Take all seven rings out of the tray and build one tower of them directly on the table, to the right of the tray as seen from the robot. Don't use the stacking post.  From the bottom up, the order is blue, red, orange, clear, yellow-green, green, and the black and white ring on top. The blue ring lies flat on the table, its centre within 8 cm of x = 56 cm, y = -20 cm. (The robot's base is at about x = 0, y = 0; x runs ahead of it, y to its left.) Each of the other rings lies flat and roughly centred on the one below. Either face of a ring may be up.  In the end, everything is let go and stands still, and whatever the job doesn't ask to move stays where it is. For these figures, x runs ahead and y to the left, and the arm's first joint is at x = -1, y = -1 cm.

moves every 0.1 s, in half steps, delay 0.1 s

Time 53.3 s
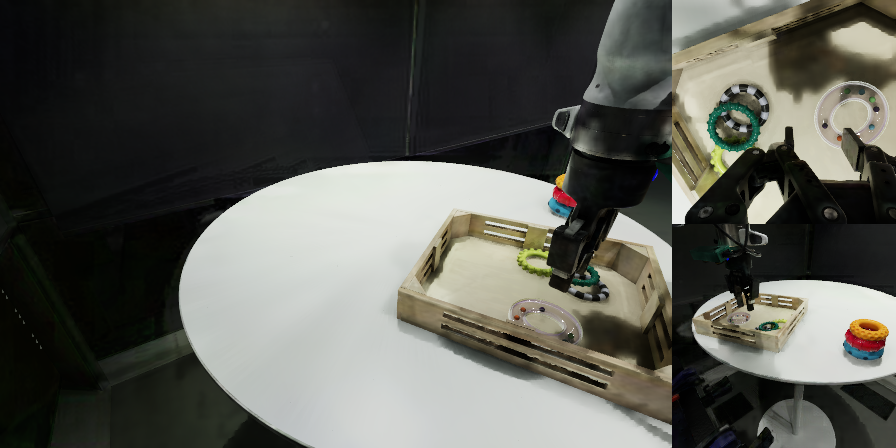C528 R572571336501600502420502439048e647436274

R484508489
R482510489
R482512489
R483510493
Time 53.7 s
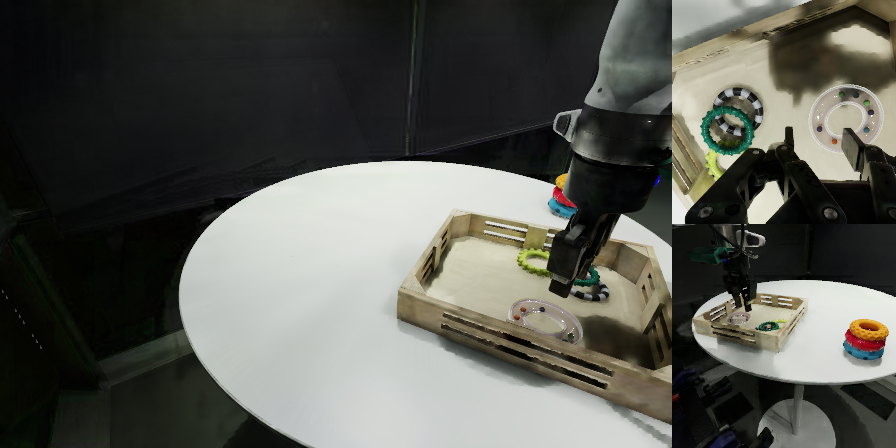C528 R572572334501600502420502440048e647436273

R484508497
R486506502
R487506504
R487506504
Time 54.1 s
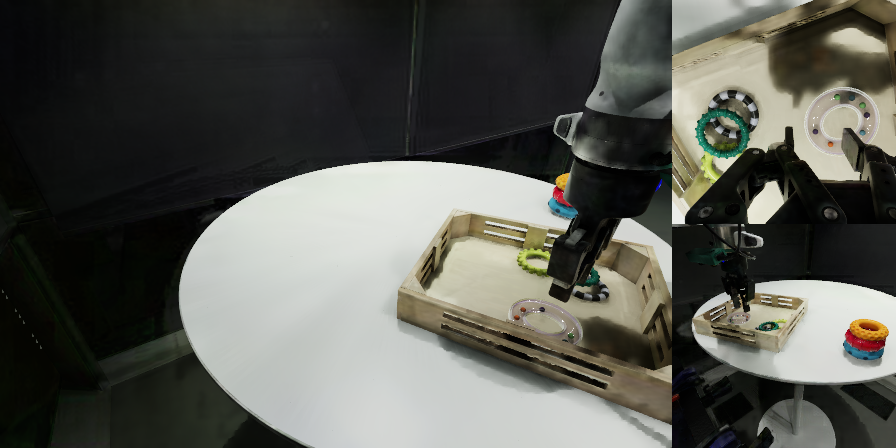C528 R571572333500600502420501440048e647436274

R489504504
R491502505
R493500503
R498498502
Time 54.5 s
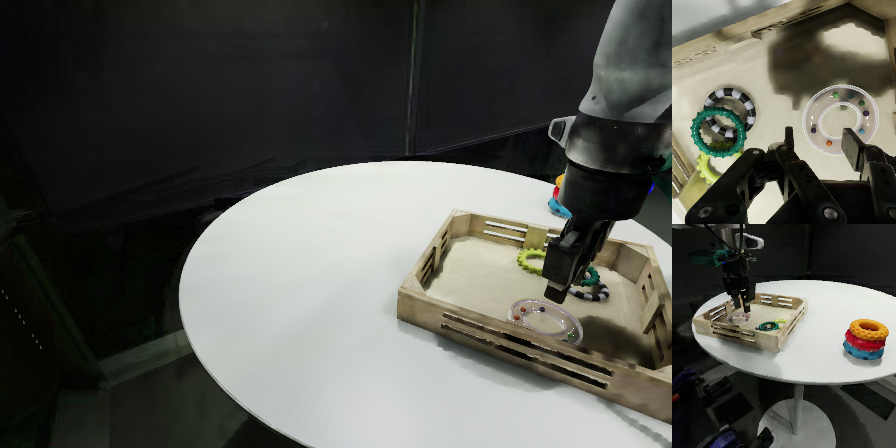C528 R570573333500600501420501440048e646436275

hold
hold
R502498498
R504498499
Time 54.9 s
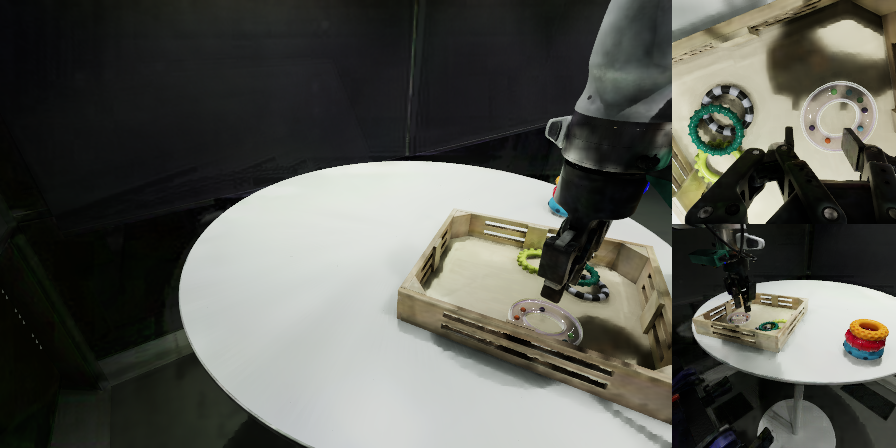C528 R569573334500600501420501440048e645437275

R504498499
R504498499
R504498499
R504498499
R504498499
R505512497
R505528495
R505540495
R502548498
R498548502
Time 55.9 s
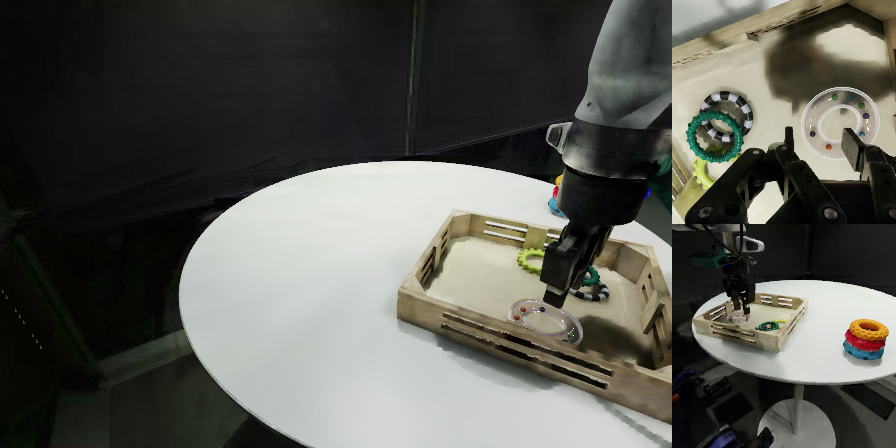C528 R570575332501600500420501440048e644437276

R497546504
R497540506
R497534506
R499526508
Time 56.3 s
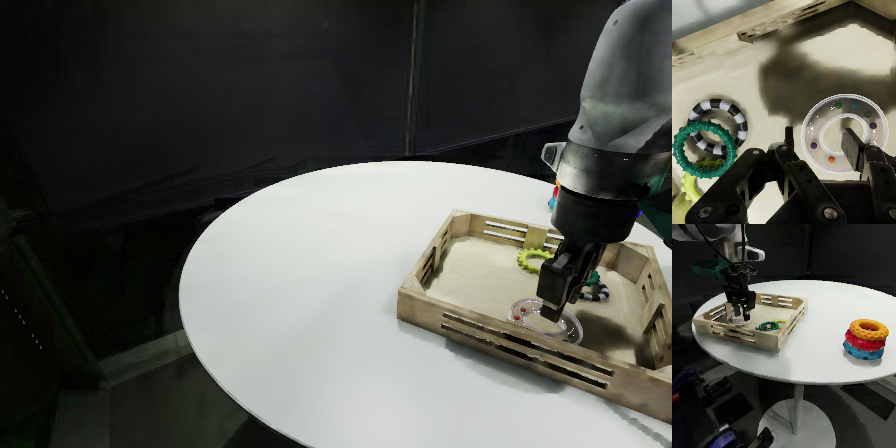C528 R570580332501600499420500440048e642438279

R499522508
R499516508
R499512508
R499510508
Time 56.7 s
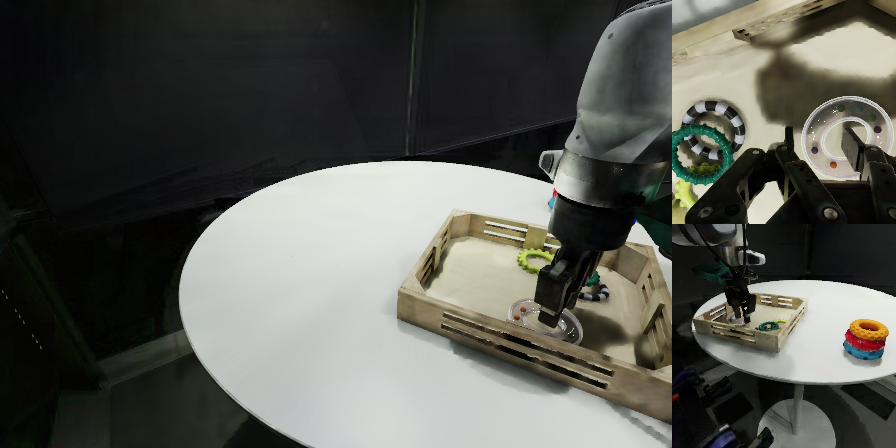C528 R570582332501600498420500440048e640439281

R499508508
R501508504
R502506502
R502504500500500500460
